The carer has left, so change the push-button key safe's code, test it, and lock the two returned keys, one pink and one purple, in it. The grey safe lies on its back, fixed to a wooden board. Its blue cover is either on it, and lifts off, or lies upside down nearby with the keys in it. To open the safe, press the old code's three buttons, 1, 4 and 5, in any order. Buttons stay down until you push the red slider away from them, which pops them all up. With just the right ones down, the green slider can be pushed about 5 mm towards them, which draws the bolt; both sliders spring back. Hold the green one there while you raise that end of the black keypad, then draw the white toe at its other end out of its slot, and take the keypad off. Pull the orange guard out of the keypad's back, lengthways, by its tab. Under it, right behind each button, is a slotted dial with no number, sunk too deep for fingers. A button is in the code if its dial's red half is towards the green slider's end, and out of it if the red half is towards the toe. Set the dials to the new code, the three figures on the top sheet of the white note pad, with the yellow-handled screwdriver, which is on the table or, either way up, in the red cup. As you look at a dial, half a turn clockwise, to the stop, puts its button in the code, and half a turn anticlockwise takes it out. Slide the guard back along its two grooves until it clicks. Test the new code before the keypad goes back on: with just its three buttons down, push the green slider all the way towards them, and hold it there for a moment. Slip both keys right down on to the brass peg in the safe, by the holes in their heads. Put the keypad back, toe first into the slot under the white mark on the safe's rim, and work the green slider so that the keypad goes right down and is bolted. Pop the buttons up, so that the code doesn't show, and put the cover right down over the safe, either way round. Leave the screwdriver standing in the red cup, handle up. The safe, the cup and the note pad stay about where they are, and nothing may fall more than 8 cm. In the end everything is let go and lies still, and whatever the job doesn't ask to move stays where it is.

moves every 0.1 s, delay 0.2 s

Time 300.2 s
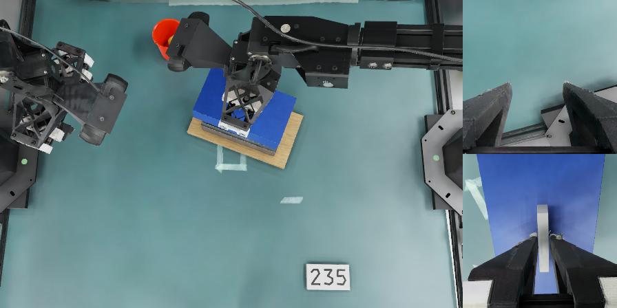C577 R505661310494600502536501593008 L435657304501600500464500407039

R503500499
R502499499
R502498498
R501497499
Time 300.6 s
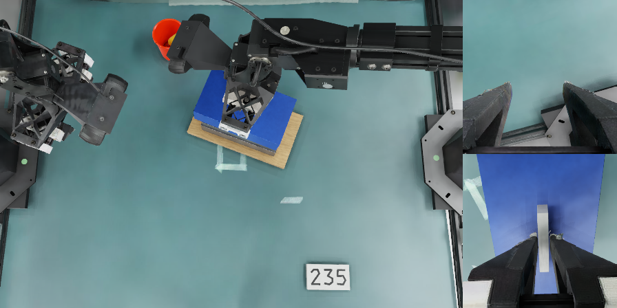C577 R505662310494600502536501593008 L435657304501600500464500407039

R501497500
R500496500
R500497500
R500496501
R500497500
hold
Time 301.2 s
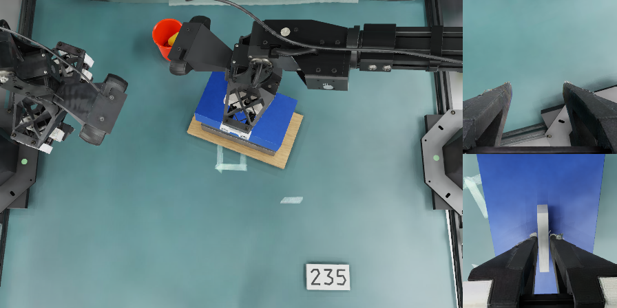C577 R506662310494600501536501593008 L435657304501600500464500407039

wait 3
R500501501501499499492
R501502501
R501504501500499498492
R500507500
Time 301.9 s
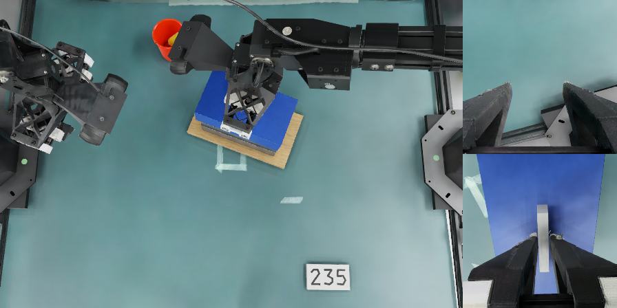C577 R506662310494600502536501593008 L435657304501600500464500407039

R500510500
R499512500500500497492
R500512500500500497492
R500510500
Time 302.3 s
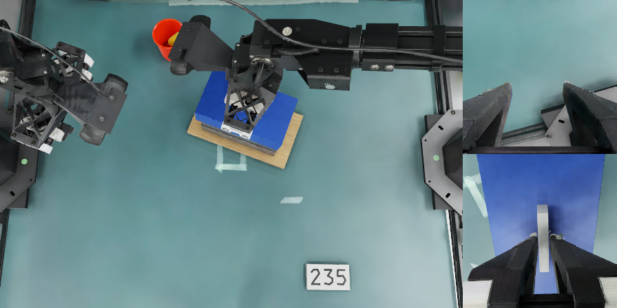C577 R506662310494600502535500594008 L435657304501600500464500407039

R500508500
R500508500
R500508500
R500508500
R499506500
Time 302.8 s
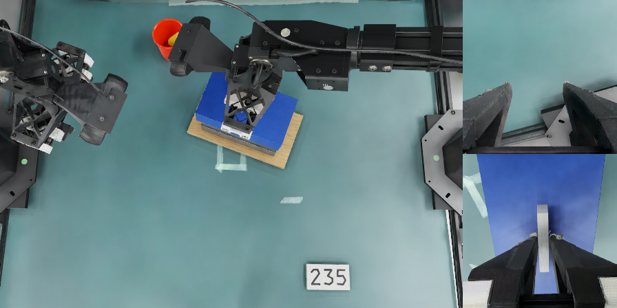C577 R506663310495600502535500594008 L435657304501600500464500407039

R499504500
hold
hold
hold
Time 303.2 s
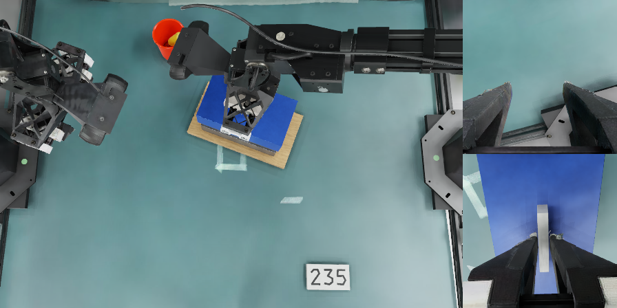C577 R506665310497600502535499594008 L435657304501600500464500407039

hold
R499503500
R499506500500500499492
R499508500
R500508500
R499508500500500498492
R499509500
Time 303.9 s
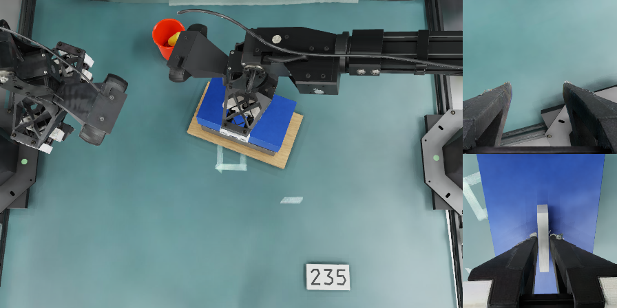C577 R506667310498600502535499594008 L435657304501600500464500407039

R499506500
R499502500
hold
hold
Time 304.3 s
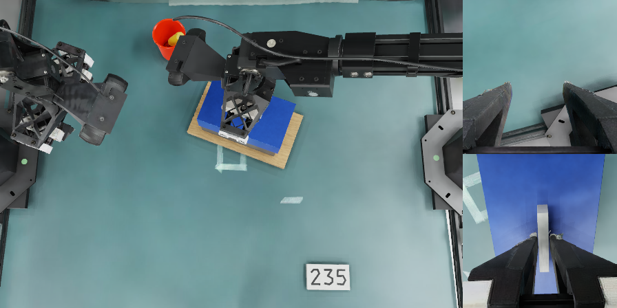C577 R506669310499600502534499594008 L435657304501600500464500407039

hold
R499501500500500500532
R500500500500500500532
R500500501500500500524
R500499501500500500506
hold
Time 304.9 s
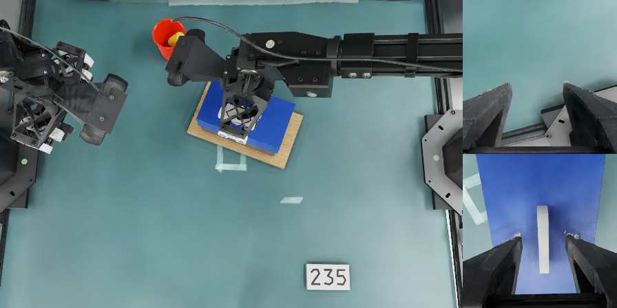C577 R505670310500600502534498594038 L435657304501600500464500407039

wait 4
R501481500500501504500
R502461500501501509500
R517448498501500509500
R534447495500500506500
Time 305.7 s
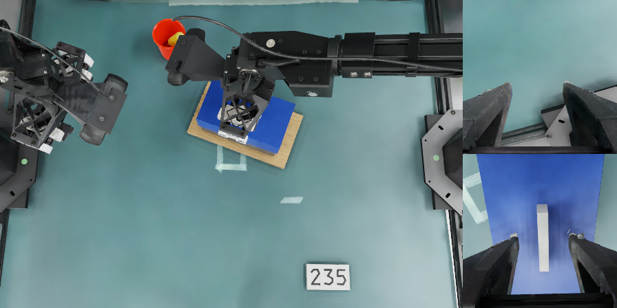C577 R505667310498600502535499594039 L435657304501600500464500407039

R547453493
R552456492
R536472495
R518488498
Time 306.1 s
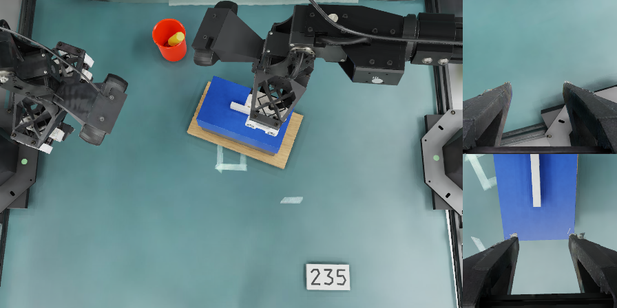C577 R516649308491600503535501594039 L435657304501600500464500407039

R507501500
R504502500
R504502500
R504502500
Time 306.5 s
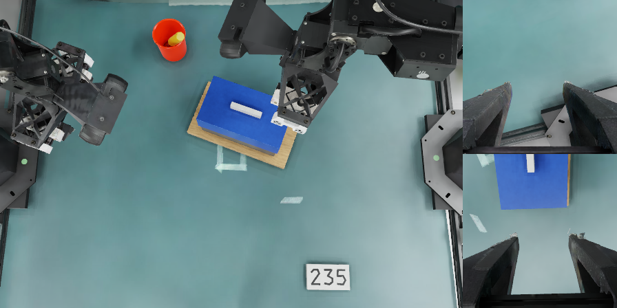C577 R522644307490600503535501594039 L435657304501600500464500407039

R503501500
hold
hold
hold
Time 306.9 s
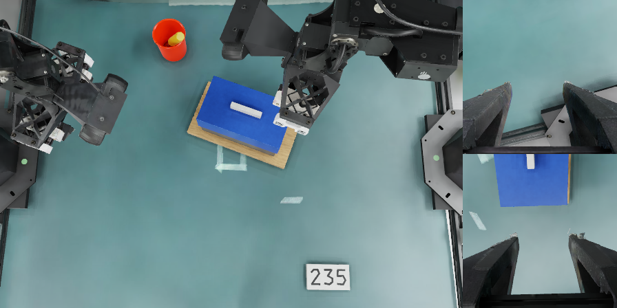C577 R523644307491600502535501594039 L435657304501600500464500407039

hold
hold
hold
hold
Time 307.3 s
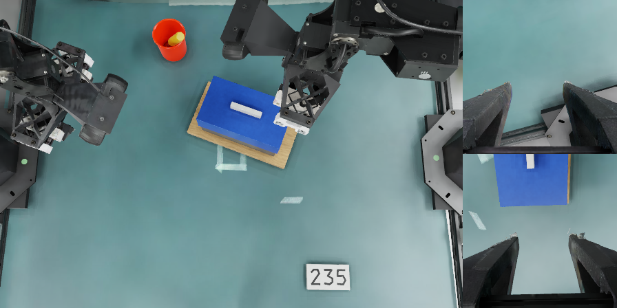C577 R523644307491600502535501594039 L435657304501600500464500407039

hold
hold
hold
hold
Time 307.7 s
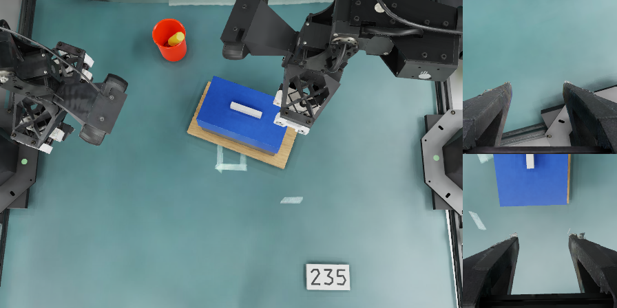C577 R523644307491600502535501594039 L435657304501600500464500407039

hold
hold
hold
hold
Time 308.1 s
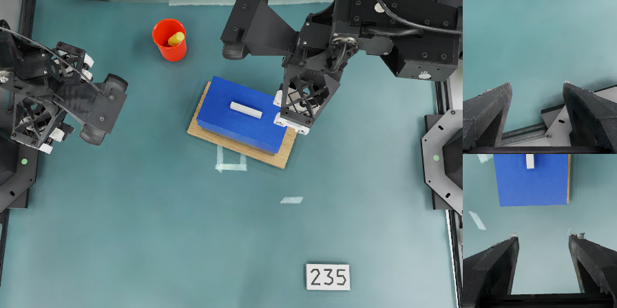C577 R523644307491600502535501594039 L435657304501600500464500407039

done
